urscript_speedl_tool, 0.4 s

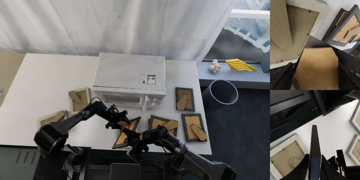R -26 762 73, -60 80 -4, -69 -50 52, 13. L -48 868 184, 66 70 -25, 73 -54 41, 59. Camera 992, 2 90 43, 100 -2 0

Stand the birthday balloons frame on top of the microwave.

speedl(in_tool([-0.003, 0.002, -0.001, 0.00, 0.00, 0.00]), a=5) # right
rq_move(255) # right
speedl(in_tool([0.005, 0.001, -0.051, 0.08, 0.61, 0.01]), a=5) # left
rq_move(209) # left
